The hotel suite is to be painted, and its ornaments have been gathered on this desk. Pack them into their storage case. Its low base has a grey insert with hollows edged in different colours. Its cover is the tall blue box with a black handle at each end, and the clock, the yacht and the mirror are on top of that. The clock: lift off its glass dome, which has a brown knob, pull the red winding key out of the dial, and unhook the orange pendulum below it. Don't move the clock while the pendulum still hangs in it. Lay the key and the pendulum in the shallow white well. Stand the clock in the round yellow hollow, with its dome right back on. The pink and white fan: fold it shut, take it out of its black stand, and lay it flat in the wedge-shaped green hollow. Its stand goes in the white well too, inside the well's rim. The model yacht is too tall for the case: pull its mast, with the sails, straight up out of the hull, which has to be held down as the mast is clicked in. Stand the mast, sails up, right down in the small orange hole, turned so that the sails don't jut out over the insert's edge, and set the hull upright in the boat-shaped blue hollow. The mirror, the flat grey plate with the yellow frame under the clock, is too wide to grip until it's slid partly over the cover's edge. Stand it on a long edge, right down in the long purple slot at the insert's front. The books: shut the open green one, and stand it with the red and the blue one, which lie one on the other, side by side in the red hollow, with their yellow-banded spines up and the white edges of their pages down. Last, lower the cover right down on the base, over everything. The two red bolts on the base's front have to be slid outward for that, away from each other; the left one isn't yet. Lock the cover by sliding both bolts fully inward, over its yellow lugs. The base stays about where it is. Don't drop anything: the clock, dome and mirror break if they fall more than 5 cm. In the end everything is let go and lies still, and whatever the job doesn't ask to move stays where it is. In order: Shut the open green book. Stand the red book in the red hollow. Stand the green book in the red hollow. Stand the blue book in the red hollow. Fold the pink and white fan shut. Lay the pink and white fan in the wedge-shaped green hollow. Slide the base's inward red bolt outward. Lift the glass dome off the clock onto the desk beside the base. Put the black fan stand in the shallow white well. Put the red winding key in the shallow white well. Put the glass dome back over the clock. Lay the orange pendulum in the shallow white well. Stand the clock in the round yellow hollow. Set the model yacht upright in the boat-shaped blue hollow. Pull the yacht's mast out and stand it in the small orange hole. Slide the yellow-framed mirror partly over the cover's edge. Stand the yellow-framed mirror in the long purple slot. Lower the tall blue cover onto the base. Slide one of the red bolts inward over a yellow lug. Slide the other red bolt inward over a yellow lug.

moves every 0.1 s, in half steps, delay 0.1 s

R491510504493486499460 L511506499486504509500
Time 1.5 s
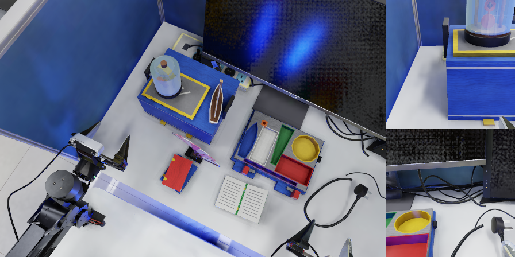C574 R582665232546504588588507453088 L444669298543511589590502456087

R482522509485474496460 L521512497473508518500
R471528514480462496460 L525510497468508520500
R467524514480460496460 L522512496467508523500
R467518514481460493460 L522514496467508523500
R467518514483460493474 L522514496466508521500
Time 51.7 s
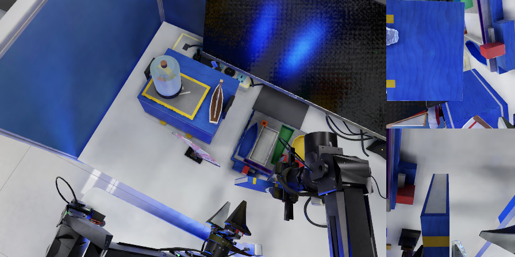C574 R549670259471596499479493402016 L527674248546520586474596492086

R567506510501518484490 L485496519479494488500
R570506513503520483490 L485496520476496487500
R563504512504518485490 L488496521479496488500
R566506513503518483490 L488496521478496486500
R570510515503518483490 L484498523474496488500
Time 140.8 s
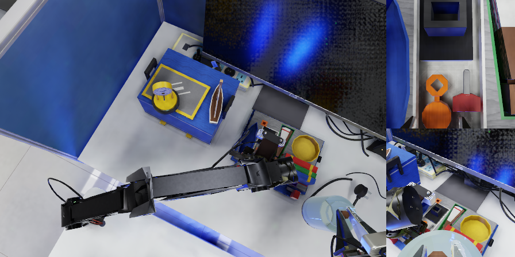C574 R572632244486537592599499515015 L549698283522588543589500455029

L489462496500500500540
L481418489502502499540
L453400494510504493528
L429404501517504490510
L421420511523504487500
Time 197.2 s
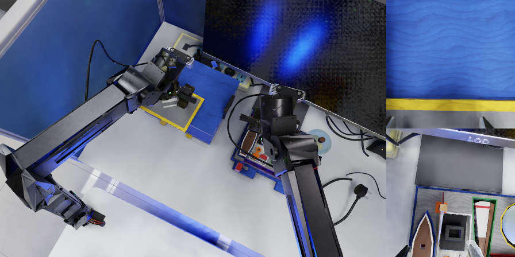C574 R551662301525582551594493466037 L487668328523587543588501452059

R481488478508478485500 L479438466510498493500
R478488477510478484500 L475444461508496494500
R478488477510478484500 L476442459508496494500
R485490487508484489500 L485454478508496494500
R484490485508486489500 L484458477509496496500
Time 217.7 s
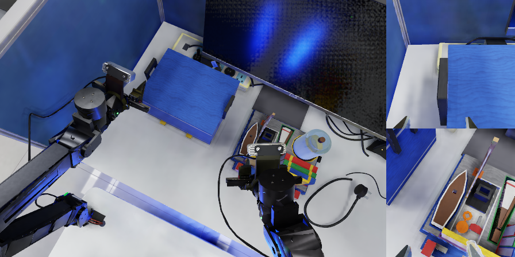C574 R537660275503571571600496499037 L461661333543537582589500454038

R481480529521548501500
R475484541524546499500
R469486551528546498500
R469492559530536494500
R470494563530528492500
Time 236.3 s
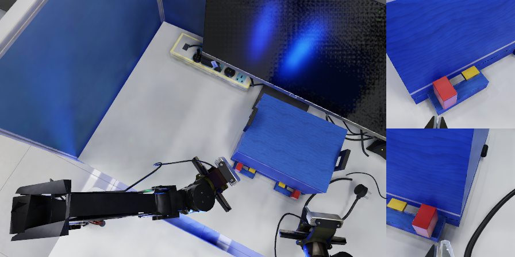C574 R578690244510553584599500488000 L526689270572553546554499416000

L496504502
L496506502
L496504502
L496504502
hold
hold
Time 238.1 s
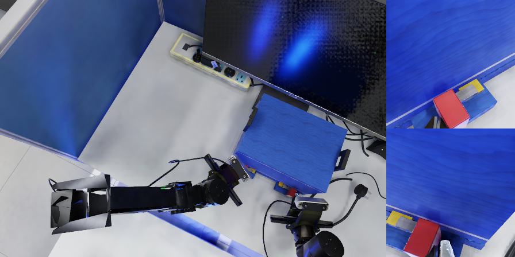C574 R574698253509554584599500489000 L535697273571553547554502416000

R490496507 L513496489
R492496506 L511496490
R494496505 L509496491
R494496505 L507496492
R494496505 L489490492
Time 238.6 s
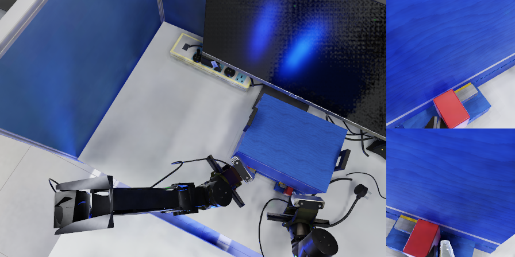C574 R572698254510554583599499488000 L537697273570553547555502416000

R494496505 L471484492
R501490493 L457462490498500496540
R507486483 L454446487498500496540
R511490477 L455446486499500498540
R521470456497500499540 L445442487498500501540
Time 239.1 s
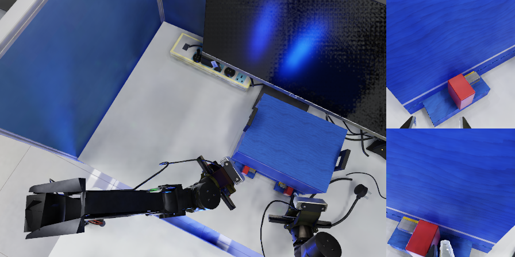C574 R573695252509552585599501489000 L529690271572552546554501416036

R528444438497500499540 L433434486499500503540
R520450446496500500540 L457454490498498501528
R507474463493498503540 L482488495499498503512
R503486474495498503540 L494510496
R507484481497498499527 L497504499
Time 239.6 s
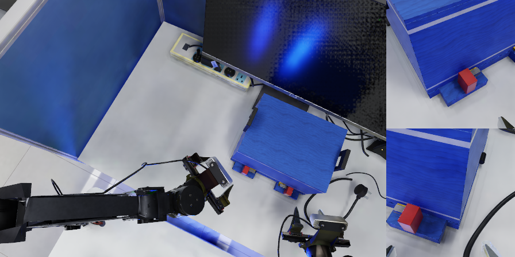C574 R578685242509552585599501488067 L520679269572552547554501416086

R506486486497500499511
R506488488
R506488488
R506486490
R505486491
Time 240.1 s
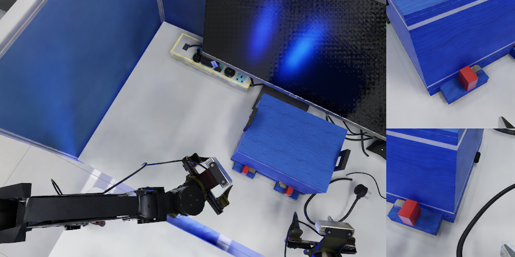C574 R579682239509553584599501488086 L519680269571553547554501416086

R505488491
R505494496
hold
hold
R502496499
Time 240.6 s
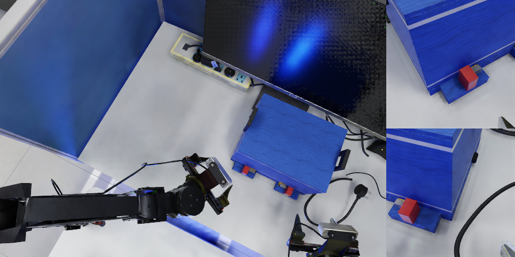C574 R579681238509553584599502488086 L519680269571553547554501416086

R502496499
hold
hold
hold
hold
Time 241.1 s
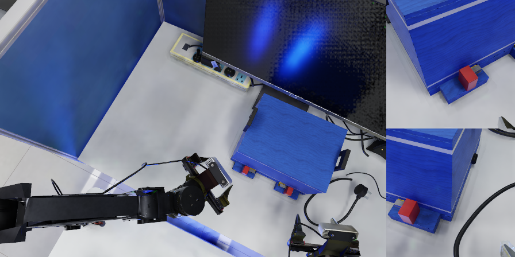C574 R579680238509553584599501489086 L519680269571553547554501416086

hold
hold
hold
hold
hold
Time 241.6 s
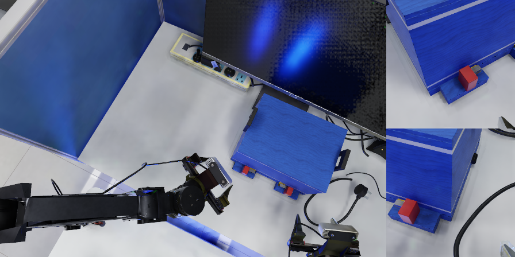C574 R579680238509553584599501489086 L519680269571553547554501416086

hold
hold
hold
hold
hold
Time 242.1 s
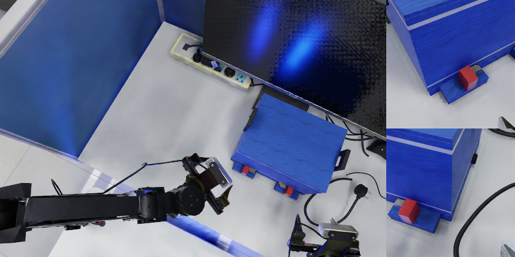C574 R579680238509553584599501489086 L519680269571553547554501416086

done
